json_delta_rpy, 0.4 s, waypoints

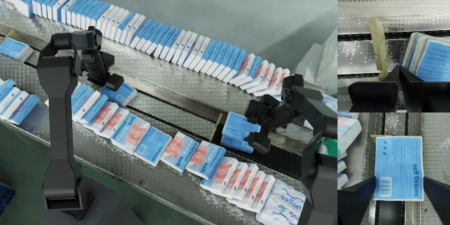R 435 -99 90, -5 40 -92, 100 5 -3, 77. L 403 464 23, -3 -2 -100, -4 -100 2, 0. Camera -1 -13 864, 43 21 -88, 43 -90 0

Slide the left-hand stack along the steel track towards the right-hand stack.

{"right": {"position": {"x": 10.2, "y": 14.4, "z": 11.1}, "rotation": {"roll": -0.1, "pitch": 0.0, "yaw": -9.3}, "grip": 0.87}, "left": {"position": {"x": 0.0, "y": -10.4, "z": 0.0}, "rotation": {"roll": -0.1, "pitch": -0.1, "yaw": 0.0}}}
